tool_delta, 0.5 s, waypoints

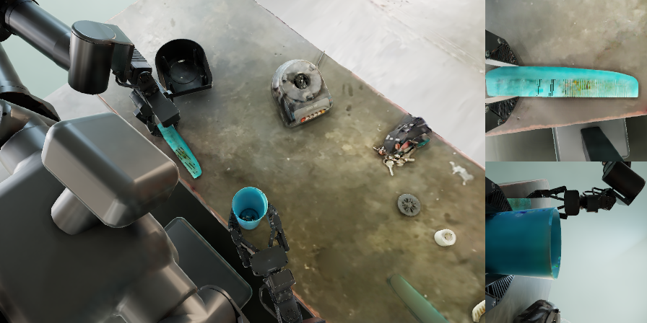R 11 767 187, -34 0 94, 94 0 34, 67. L -217 832 427, 7 99 -9, -79 0 -61, 38. Camera 845, 0 93 36, 100 0 0

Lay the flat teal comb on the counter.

R498504498499500500459 L500500500500500500462
